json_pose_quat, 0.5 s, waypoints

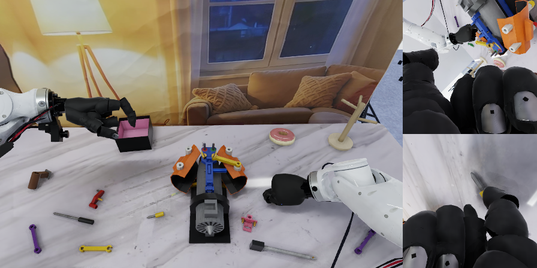R 498 -247 34, 39 -8 -92, -38 -92 -8, 24, tips -54 -113 190, -44 -146 200, -50 -116 104, -25 -109 113, -14 -106 108. L 486 180 328, -47 -81 -36, 88 -43 -20, 43, tips -28 111 211, -14 155 213, -23 116 122, -2 109 119, 11 106 111. Camera 88 -19 703, 71 2 -70, 1 -100 -2
{"right": {"position": [0.498, -0.247, 0.034], "rotation": [0.001, -0.959, 0.198, -0.204], "gripper": 0.024, "thumb": [-0.054, -0.113, 0.190], "index": [-0.044, -0.146, 0.200], "middle": [-0.050, -0.116, 0.104], "ring": [-0.025, -0.109, 0.113], "little": [-0.014, -0.106, 0.108]}, "left": {"position": [0.486, 0.180, 0.328], "rotation": [0.229, 0.666, 0.484, -0.520], "gripper": 0.043, "thumb": [-0.028, 0.111, 0.211], "index": [-0.014, 0.155, 0.213], "middle": [-0.023, 0.116, 0.122], "ring": [-0.002, 0.109, 0.119], "little": [0.011, 0.106, 0.111]}}

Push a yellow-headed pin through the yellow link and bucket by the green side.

{"right": {"position": [0.496, -0.245, 0.013], "rotation": [-0.005, -0.959, 0.210, -0.192], "gripper": 0.028, "thumb": [-0.054, -0.114, 0.189], "index": [-0.044, -0.146, 0.199]}, "left": {"position": [0.486, 0.179, 0.328], "rotation": [0.228, 0.666, 0.484, -0.520], "gripper": 0.045}}
